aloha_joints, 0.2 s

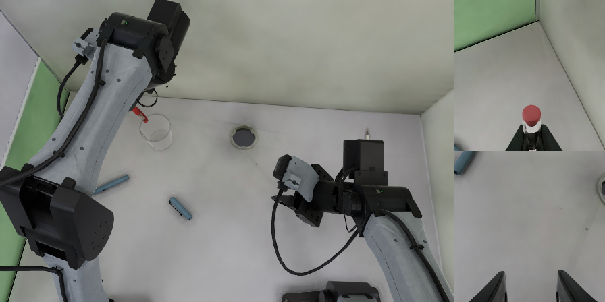R joints -6 65 36 -41 -42 -61, 227 -140 107, 31 64 -71, 89 -45 -1, 33. L joints -22 121 120 -83 -42 -79, 433 175 209, 33 58 -74, 87 -50 -1, 8. Camera 63 -19 765, 37 -2 -93, -7 -100 0
[-0.384, 2.110, 2.096, -1.450, -0.730, -1.386, 0.09, -0.101, 1.134, 0.621, -0.720, -0.730, -1.070, 0.33]

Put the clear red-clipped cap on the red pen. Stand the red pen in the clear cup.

[-0.400, 2.095, 1.994, -1.374, -0.756, -1.413, 0.00, -0.101, 1.134, 0.621, -0.720, -0.730, -1.070, 0.34]
